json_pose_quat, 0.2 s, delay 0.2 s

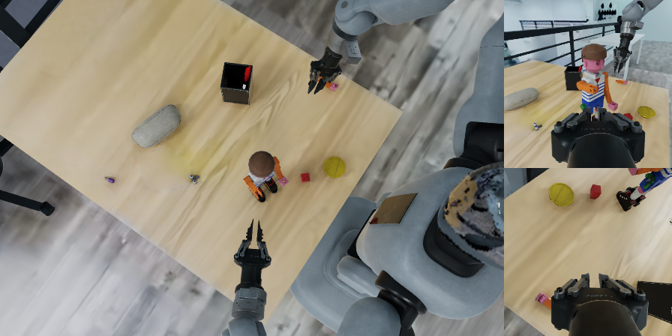R 410 -276 115, 4 42 -91, 75 59 31, 18. L 321 160 217, 46 -80 -38, -87 -50 0, 13. Camera 251 250 1356, 14 -18 -97, -82 -57 -1
{"right": {"position": [0.410, -0.276, 0.115], "rotation": [0.069, -0.405, -0.889, -0.204], "gripper": 0.018}, "left": {"position": [0.321, 0.160, 0.217], "rotation": [0.279, 0.719, -0.416, 0.482], "gripper": 0.013}}

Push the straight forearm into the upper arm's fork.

{"right": {"position": [0.408, -0.307, 0.103], "rotation": [0.029, -0.281, -0.948, -0.146], "gripper": 0.019}, "left": {"position": [0.321, 0.160, 0.218], "gripper": 0.012}}
